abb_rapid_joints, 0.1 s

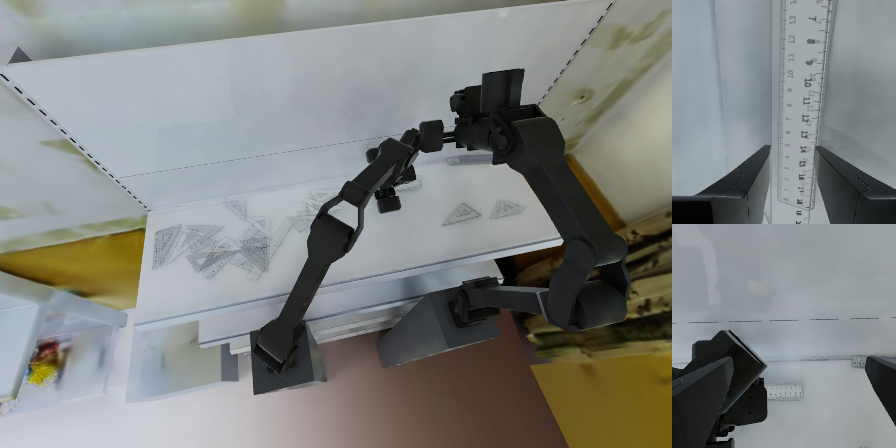R joints 0 71 75 -43 1 1, 362 -239 279, 77 -1 -63, -2 -100 0, 86. L joints -46 141 125 -59 -17 45, 407 -114 36, 38 4 -93, -93 -1 -38, 25. Camera -85 118 754, 47 -10 -87, -21 -98 0
T_ROB_R: MoveAbsJ [-0.4,71.0,74.8,-42.8,0.5,0.8], vmax, fine, tool0;
T_ROB_R: g_MoveTo 85.6;
T_ROB_L: MoveAbsJ [-46.3,141.2,124.8,-59.4,-17.0,44.9], vmax, fine, tool0;
T_ROB_L: g_MoveTo 24.8;

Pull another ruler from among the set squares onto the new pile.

T_ROB_L: MoveAbsJ [-46.2,141.6,124.6,-58.6,-16.9,45.6], vmax, fine, tool0;
T_ROB_L: g_MoveTo 39.9;
